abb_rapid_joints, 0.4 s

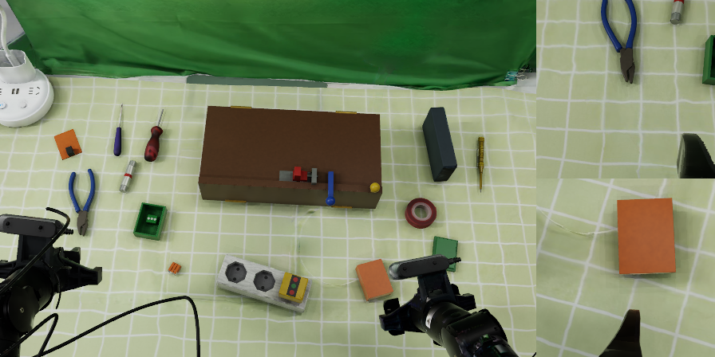R joints 23 69 -31 -3 30 8, 238 -205 93, 39 14 -91, 31 -95 -2, 68. L joints 12 55 -40 -11 44 20, 251 330 182, 59 0 -81, 0 -100 0, 24. Camera 11 9 1027, 42 3 -91, 7 -100 0
T_ROB_R: MoveAbsJ [23.3,68.9,-30.9,-2.8,29.8,8.1], vmax, fine, tool0;
T_ROB_R: g_MoveTo 68.2;
T_ROB_L: MoveAbsJ [12.1,54.8,-40.4,-11.3,44.2,20.2], vmax, fine, tool0;
T_ROB_L: g_MoveTo 23.7;

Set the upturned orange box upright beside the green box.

T_ROB_R: MoveAbsJ [26.6,78.1,-37.9,-4.2,32.4,11.4], vmax, fine, tool0;
T_ROB_R: g_MoveTo 68.3;
T_ROB_L: MoveAbsJ [12.4,55.0,-39.9,-11.7,44.7,20.7], vmax, fine, tool0;
T_ROB_L: g_MoveTo 22.7;
